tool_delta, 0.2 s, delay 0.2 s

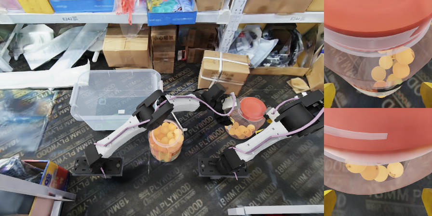R 496 856 391, -39 82 42, 76 2 65, 93. L 343 847 466, 84 55 -4, -5 0 -100, 92. Camera 1011, 0 86 50, 100 0 0

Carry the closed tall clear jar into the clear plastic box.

R498504510499506497501 L482495512497500502501
